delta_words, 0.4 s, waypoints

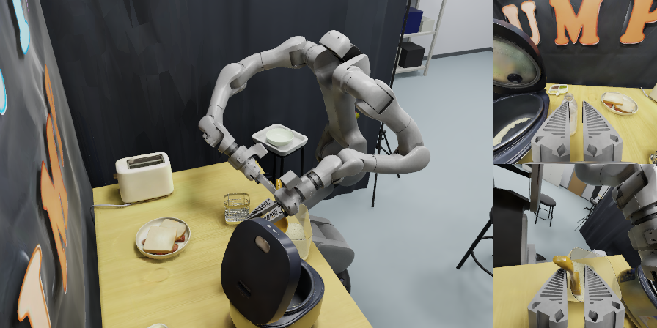R 124 970 1204, 71 62 -33, 0 -47 -88, 43. L 20 904 975, -83 34 -45, -47 1 88, 32. Camera 1123, 0 56 83, 100 0 0

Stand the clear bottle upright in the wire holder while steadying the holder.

R left 28 up 18 away 16 cw 2 tipright 1 open 1 L left 4 down 34 near 5 ccw 9 open 44
